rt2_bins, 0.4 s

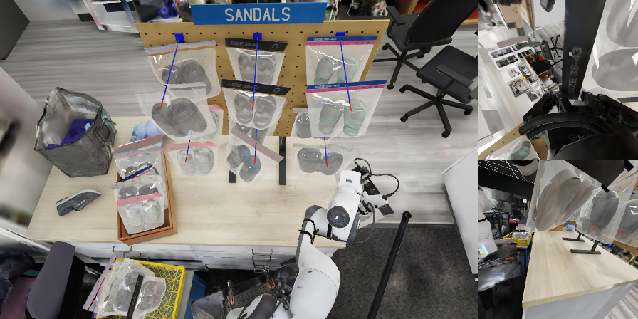R 349 -572 405, 49 -71 -51, 6 61 -79, 43. Camera 10 -1 1447, 48 -12 -87, -35 -94 -6

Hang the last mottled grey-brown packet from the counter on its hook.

0 139 171 189 101 118 162 245
